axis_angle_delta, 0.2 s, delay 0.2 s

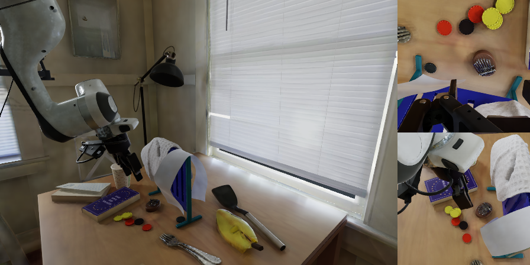R 516 139 152, 29 -12 -95, 3 99 -11, 81. Camera 192 -506 481, 69 69 -24, 71 -71 -1

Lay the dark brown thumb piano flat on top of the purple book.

position: 3.2 0.4 -5.6; rotation: 0.48 -0.61 -0.63 7.3; gripper: 8.1
